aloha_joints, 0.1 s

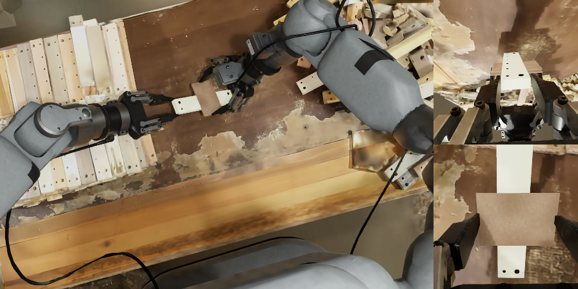R joints -35 60 -14 65 -5 2 -67, 425 -56 55, -6 65 -76, 99 11 1, 75. L joints 17 -46 57 -80 145 1 -32, 413 20 95, 8 -78 -62, 99 11 0, 30. Camera 136 4 1257, 15 -4 -99, -26 -96 0
[0.298, -0.806, 1.000, -1.395, 2.535, 0.009, -0.553, 0.30, -0.617, 1.055, -0.242, 1.133, -0.083, 0.042, -1.162, 0.75]

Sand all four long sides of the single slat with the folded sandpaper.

[0.298, -0.806, 1.000, -1.395, 2.535, 0.009, -0.553, 0.00, -0.608, 1.053, -0.243, 1.021, -0.083, 0.134, -1.165, 0.34]
